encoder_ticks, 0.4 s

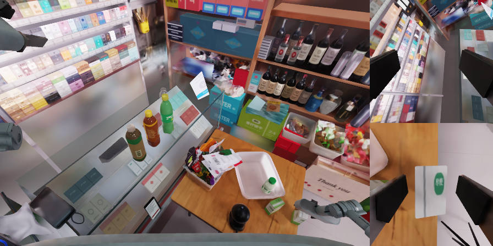R joints -95 45 72 -70 32 41 41, 359 -651 109, 30 -20 -93, -53 -84 1, 72. L joints 9 70 -75 -110 155 -121 -157, 532 418 978, 89 2 -45, -31 -70 -64, 88. Base. Camera 24 0 1125, 71 0 -70, -1 -100 0
963,2566,2871,1251,2409,2516,2512,72,2147,2847,1189,801,3806,674,262,88,0,0,2048

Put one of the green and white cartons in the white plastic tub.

965,2593,2879,1283,2402,2500,2496,72,2147,2847,1189,801,3806,674,262,88,0,0,2048
